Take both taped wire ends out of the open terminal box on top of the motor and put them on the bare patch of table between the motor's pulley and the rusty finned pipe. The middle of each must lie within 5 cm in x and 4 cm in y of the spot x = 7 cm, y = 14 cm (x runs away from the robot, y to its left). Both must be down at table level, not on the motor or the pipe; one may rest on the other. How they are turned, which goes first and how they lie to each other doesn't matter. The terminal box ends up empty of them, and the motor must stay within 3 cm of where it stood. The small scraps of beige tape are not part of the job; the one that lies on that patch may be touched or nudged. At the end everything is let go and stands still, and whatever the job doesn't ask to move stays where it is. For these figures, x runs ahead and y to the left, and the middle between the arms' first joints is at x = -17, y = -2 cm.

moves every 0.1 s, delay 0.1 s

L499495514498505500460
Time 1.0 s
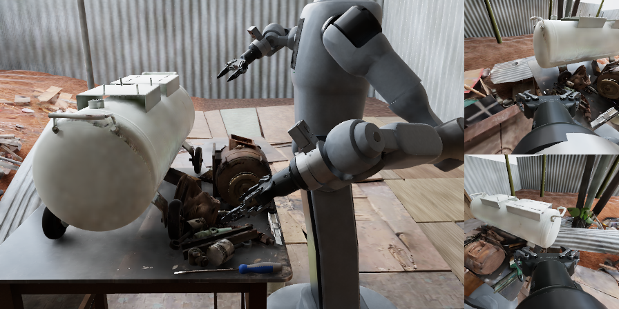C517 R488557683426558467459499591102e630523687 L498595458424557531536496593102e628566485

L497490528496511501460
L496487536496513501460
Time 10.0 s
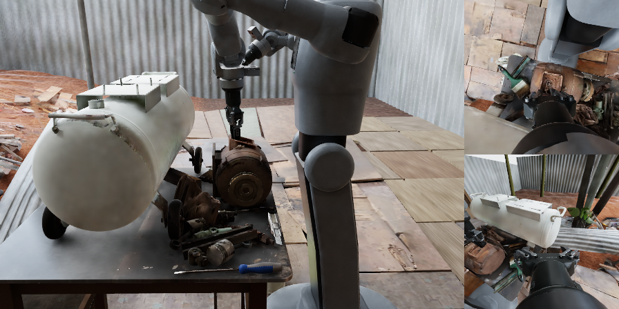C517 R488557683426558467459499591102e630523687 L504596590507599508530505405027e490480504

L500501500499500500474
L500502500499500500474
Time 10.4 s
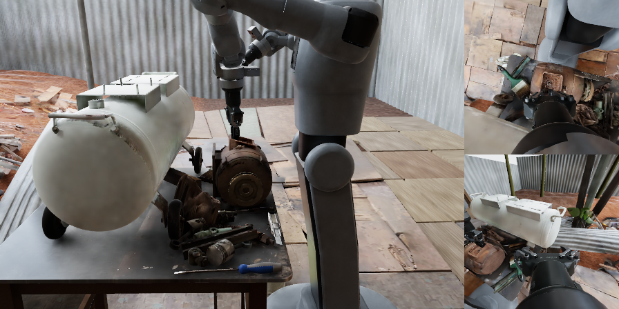C517 R488557683426558467459499591102e630523687 L504596590507600507530505405011e490481505

L502478498502499500490e503498484
L504455496504500500490
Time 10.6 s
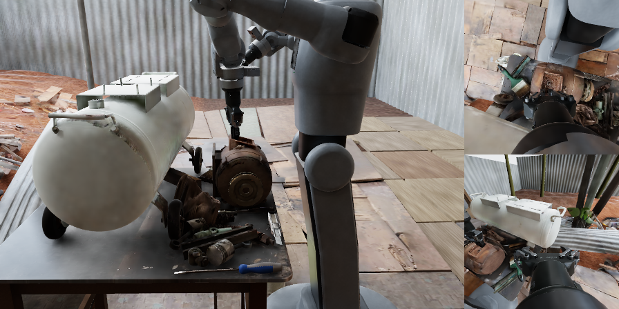C517 R488557683426558467459499591102e630523687 L504593590507599508531505405011e491480502

L502466499503501501490
L502490500
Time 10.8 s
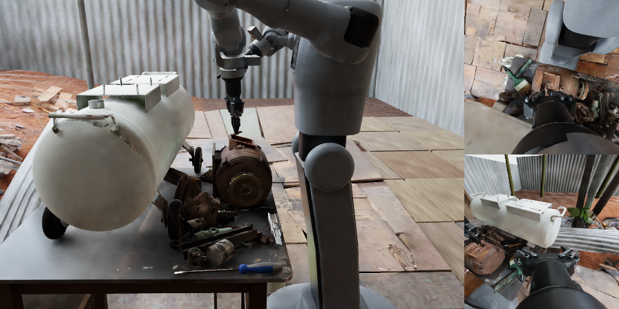C517 R488557683426558467459499591102e630523687 L504585590506599511531508405011e492478499

L503500499
hold
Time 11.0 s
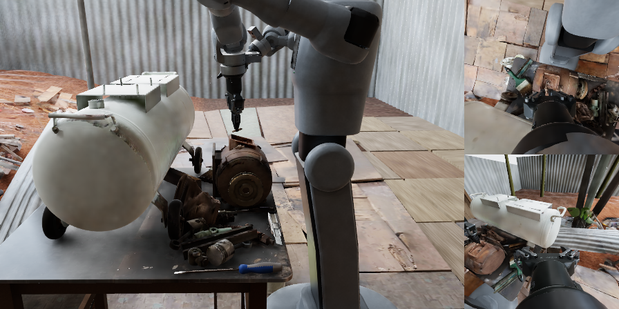C517 R488557683426558467459499591102e630523687 L505585590506599510530508405011e493477498

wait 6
L499499485501500500490
L498499470
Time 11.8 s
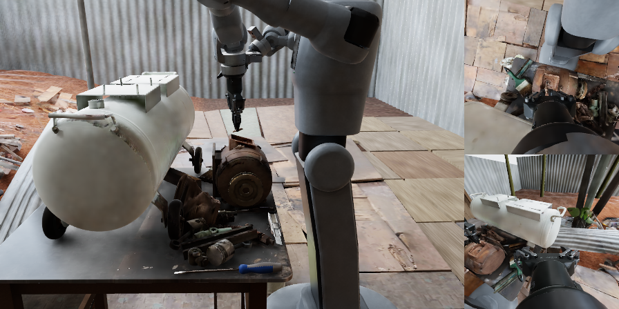C517 R488557683426558467459499591102e630523687 L505585588506599510530508405011e493477496

L497499464
L500500478
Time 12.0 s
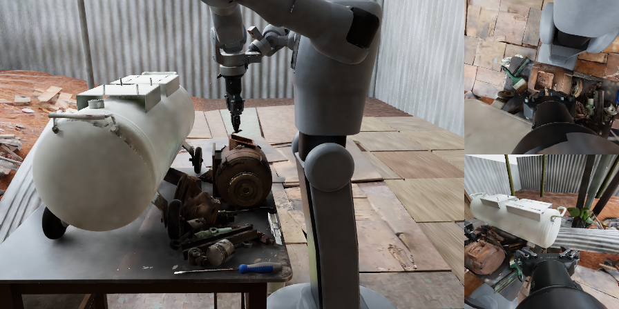C517 R488557683426558467459499591102e630523687 L504584580506599511530509405011e496476489

L500501477501500499490e510504472
L499501469e515505463
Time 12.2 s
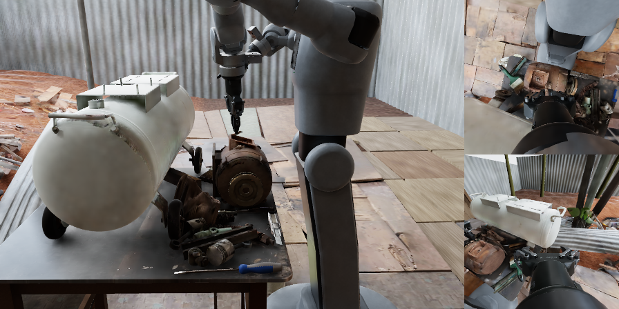C517 R488557683426558467459499591102e630523687 L504584576507599512530509405011e498477482

L499502463501499500490
L501502477
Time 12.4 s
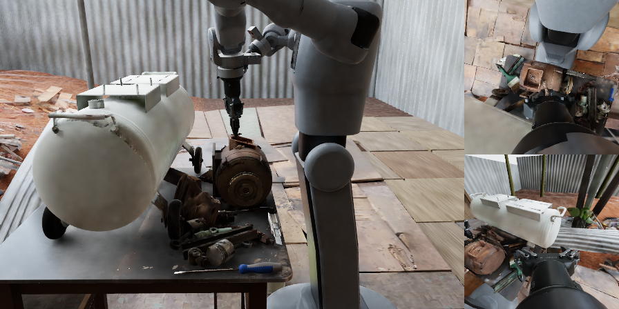C517 R488557683426558467459499591102e630523687 L504585568507599512530510405011e501478476

L502503477501500499490
L501504470
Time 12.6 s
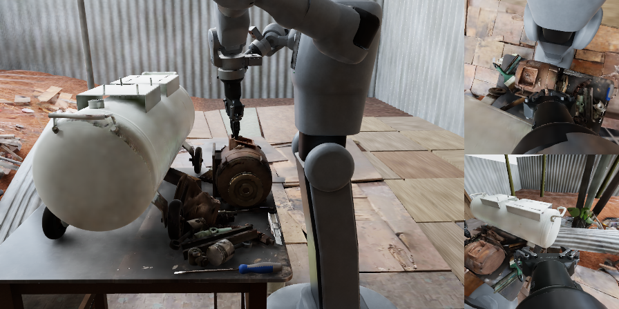C517 R488557683426558467459499591102e630523687 L504585565507599513530510405011e504478471

L501505464501500500490
L503504478
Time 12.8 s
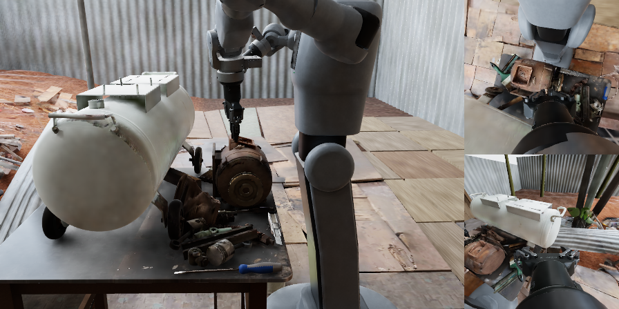C517 R488557683426558467459499591102e630523687 L504586556507599514530511405011e509480463

L504506478
L503508471501500500490
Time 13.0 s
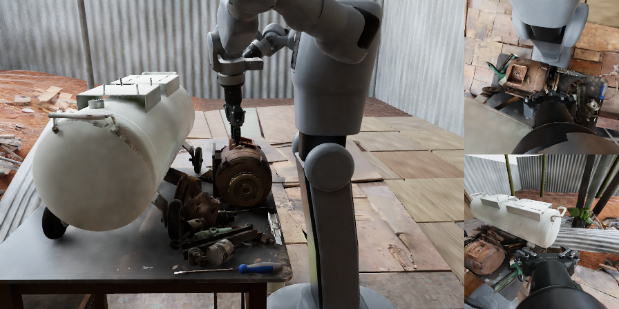C517 R488557683426558467459499591102e630523687 L504587553507599514530511405011e514481458

L504510465
L504506478
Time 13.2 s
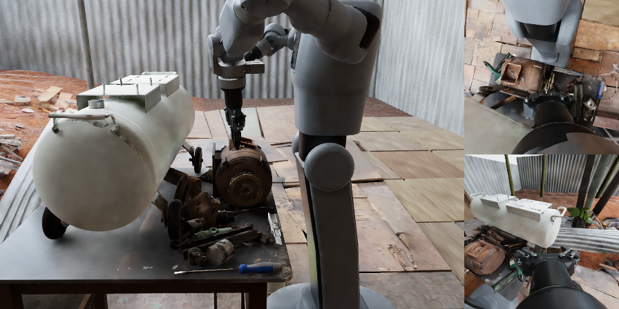C517 R488557683426558467459499591102e630523687 L505589545507599515530512405011e519483453

L506511481501500499490
L506517476
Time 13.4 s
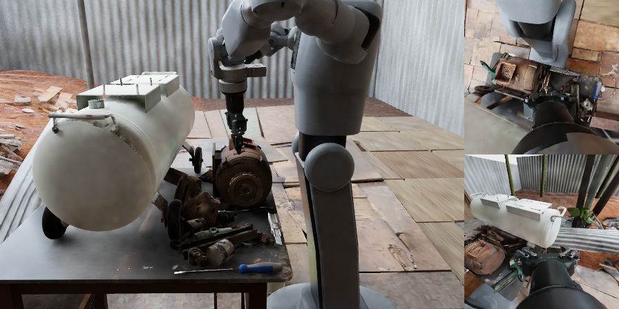C517 R488557683426558467459499591102e630523687 L506591541507599515530512405011e523485448

L510521472502499499490
L508513484
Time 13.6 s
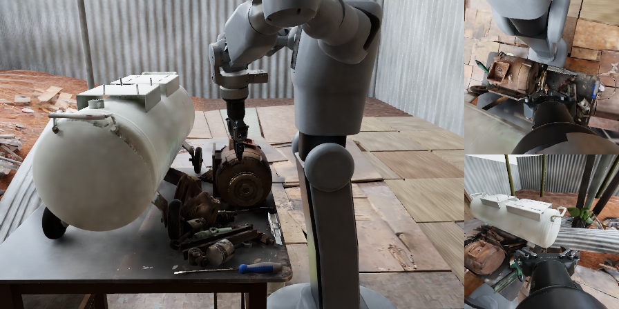C517 R488557683426558467459499591102e630523687 L507594537507599515530513405011e527487445

L510517488
L510525487
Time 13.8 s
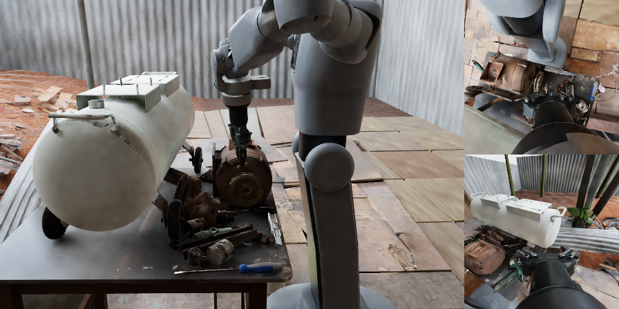C517 R488557683426558467459499591102e630523687 L508597533507598516530513406011e531489442

L516531484502500499490
L511519490
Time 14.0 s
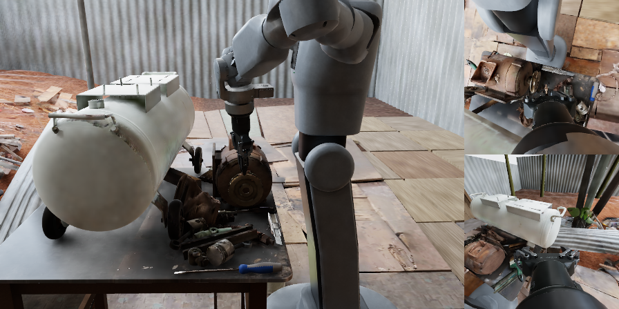C517 R488557683426558467459499591102e630523687 L510602530507598517530514406011e534492440

L511521493
L509529495
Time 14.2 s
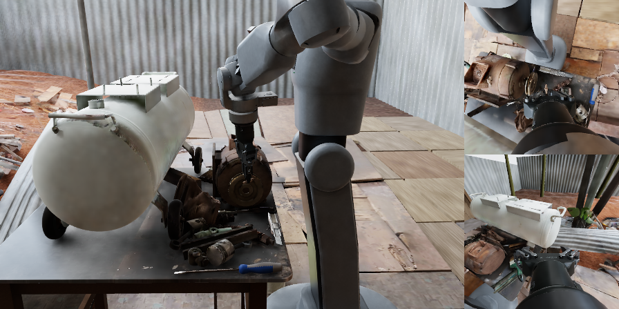C517 R488557683426558467459499591102e630523687 L512608528507598518529515406011e537495438

L514534492501499498490
L508522494
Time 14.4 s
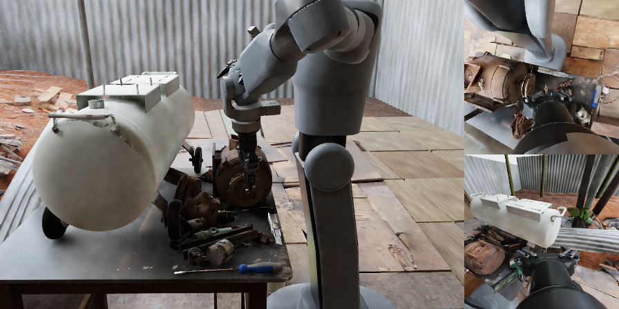C517 R488557683426558467459499591102e630523687 L515614527507598519529516406011e537497438

L505523495
L504531497
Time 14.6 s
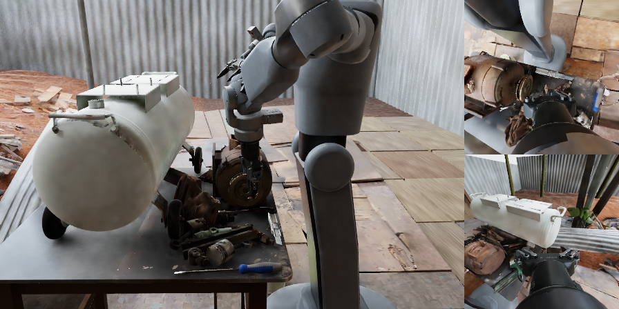C517 R488557683426558467459499591102e630523687 L516618526508598519530516406011e536499438

L507535496
L504524497
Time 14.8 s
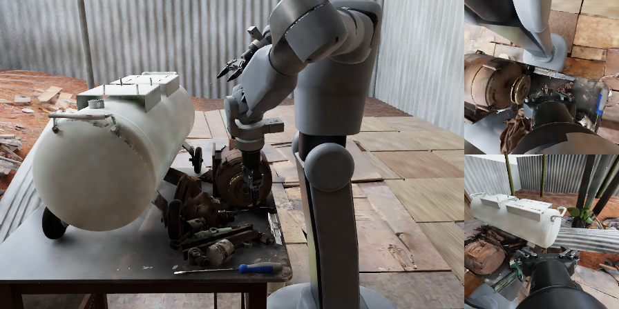C517 R488557683426558467459499591102e630523687 L517626526508598519530516406011e534501439

L502519498
L500519499
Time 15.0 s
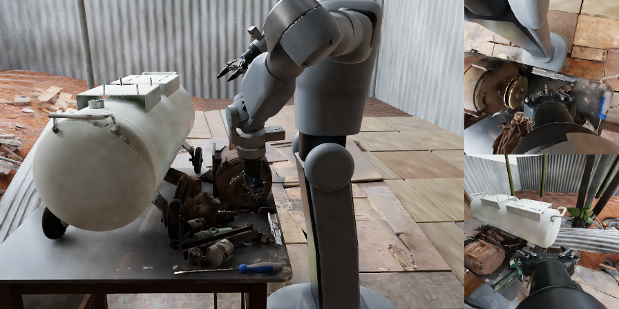C517 R488557683426558467459499591102e630523687 L518629526508598519530516406011e532502440

L501519499
L500515499
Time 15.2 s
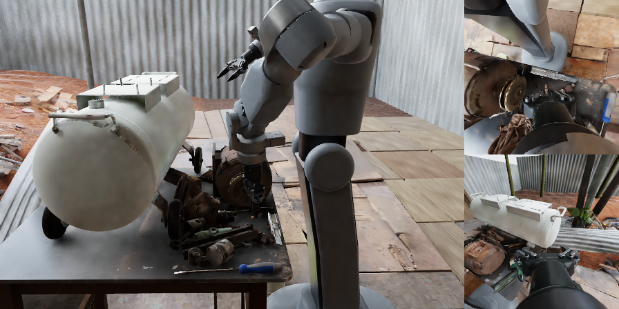C517 R488557683426558467459499591102e630523687 L518633526508598519530516406011e530504441

L500512499e488498507
L500510499e488495508
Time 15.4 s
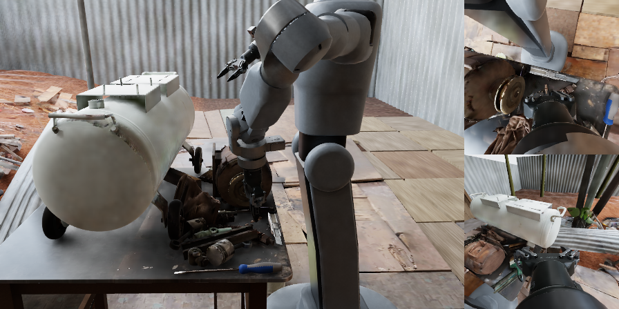C517 R488557683426558467459499591102e630523687 L518635526508598519530516406011e528504442

L499508498
L499507499
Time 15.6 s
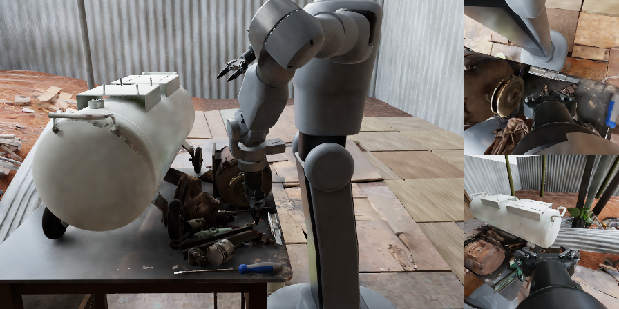C517 R488557683426558467459499591102e630523687 L518636526508598519530516406011e526503443

L499506500
L500506499e491496506
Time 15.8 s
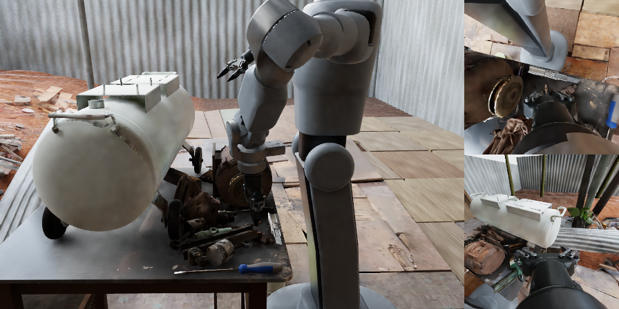C517 R488557683426558467459499591102e630523687 L518638526508598519530516406011e524503444

L499506499e490495507
L499505499
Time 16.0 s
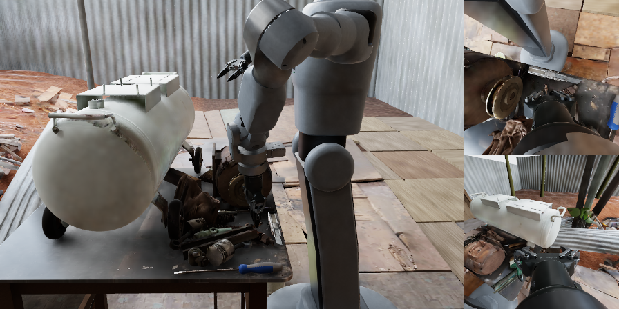C517 R488557683426558467459499591102e630523687 L519639526508598519530516406011e523503445

L499503499
hold
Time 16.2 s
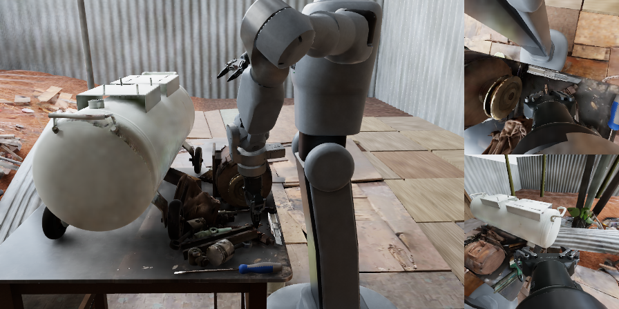C517 R488557683426558467459499591102e630523687 L518639526508598519530516406011e522503446

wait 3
L499501500500500500514
L499501500500500500514
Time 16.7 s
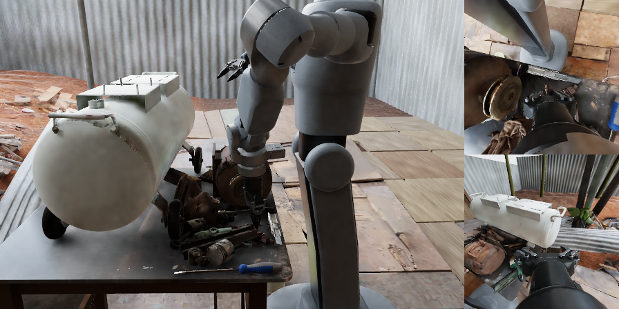C517 R488557683426558467459499591102e630523687 L518640525508598519530516406012e522503446

L500500500501500500512
hold
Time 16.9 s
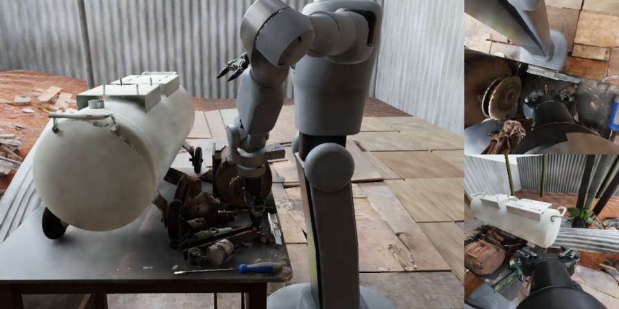C517 R488557683426558467459499591102e630523687 L518640526508598519530516406023e522503446

hold
hold
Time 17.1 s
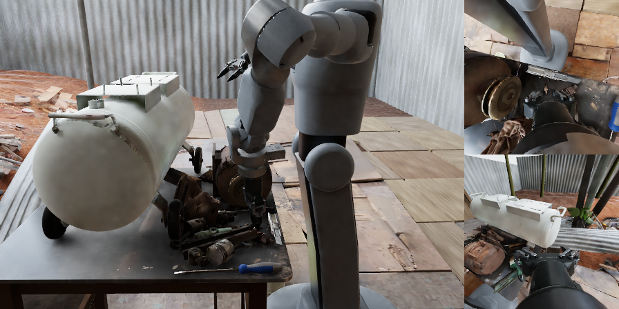C517 R488557683426558467459499591102e630523687 L518640525508598519531516406024e523503446

hold
L498477500
L498454500
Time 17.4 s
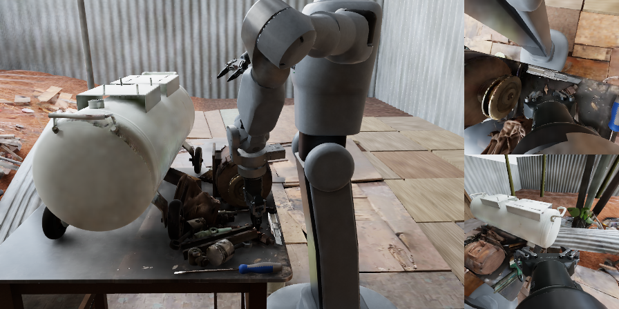C517 R488557683426558467459499591102e630523687 L518638525508598519531516406024e524502445

L497443504
L497443506501501499500
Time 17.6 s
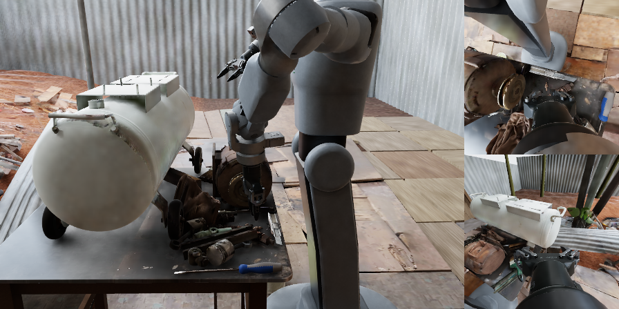C517 R488557683426558467459499591102e630523687 L517628524509598519531516406024e530497442

L493444509501502498500
L489445509501501499500
